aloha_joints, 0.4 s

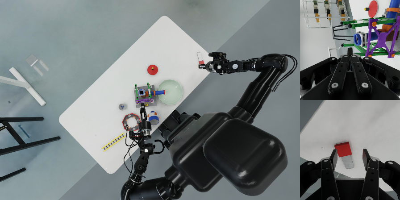R joints 44 -72 -4 101 -38 -3 -32, 275 -450 62, 33 -15 -93, 65 75 11, 49. L joints -16 39 -35 -125 44 28 15, 357 80 240, 75 -56 -35, -28 20 -94, 0. Camera 274 85 1173, 8 -6 -99, -69 -73 -1
[-0.277, 0.679, -0.614, -2.186, 0.766, 0.489, 0.260, 0.00, 0.777, -1.258, -0.063, 1.767, -0.665, -0.059, -0.557, 0.56]

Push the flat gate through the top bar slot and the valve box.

[-0.238, 0.656, -0.665, -2.186, 0.800, 0.459, 0.294, 0.00, 0.766, -1.177, -0.132, 1.639, -0.884, -0.018, -0.507, 0.58]
